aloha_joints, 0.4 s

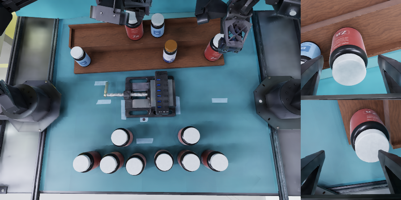R joints -34 -8 24 -1 74 -24, 175 -215 166, 1 0 -100, 99 -17 1, 65. L joints 33 19 -17 -1 89 136, 244 87 192, -1 3 -100, 23 97 2, 66. Camera -133 4 676, 22 3 -97, -1 -100 -3
[0.576, 0.337, -0.304, -0.010, 1.548, 2.372, 0.93, -0.591, -0.134, 0.413, -0.016, 1.287, -0.422, 0.92]

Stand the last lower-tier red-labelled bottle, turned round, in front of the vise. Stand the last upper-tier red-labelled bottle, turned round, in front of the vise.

[0.610, 0.398, -0.411, -0.013, 1.575, 2.343, 0.94, -0.666, -0.102, 0.414, -0.008, 1.269, -0.551, 0.93]
